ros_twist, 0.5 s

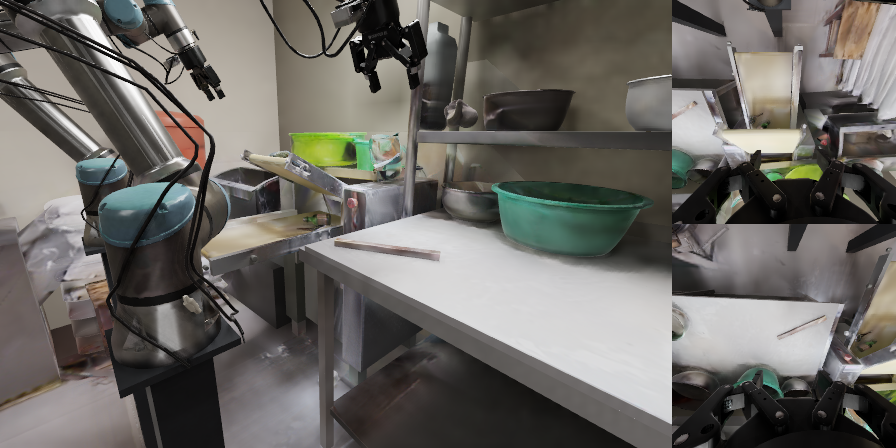R 440 -376 457, 49 2 -87, -2 100 1, 87. L 375 362 487, 50 0 -87, -1 100 -1, 88. Camera -78 -794 378, 63 72 -29, 75 -66 0

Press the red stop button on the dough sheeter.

right_twist: {linear: {x: 0.212, y: 0.107, z: -0.147}, angular: {x: -0.03, y: -0.10, z: 0.14}}
right_gripper: {position: 0.087}
left_twist: {linear: {x: 0.000, y: 0.000, z: 0.000}, angular: {x: 0.00, y: 0.00, z: 0.00}}
left_gripper: {position: 0.088}
